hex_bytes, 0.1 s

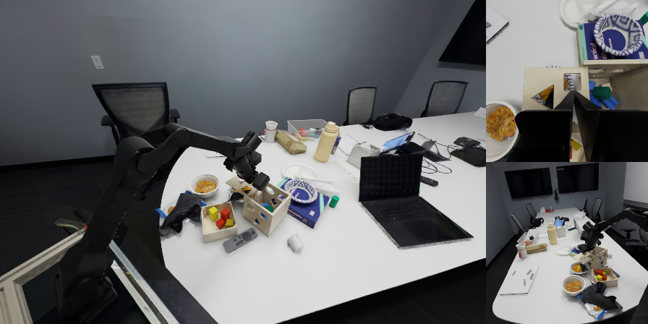R 51 479 530, 34 87 36, 72 0 -69, 0. Camera 643, 2 59 81, 100 -3 0

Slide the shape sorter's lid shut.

7D380083F800800800FFF
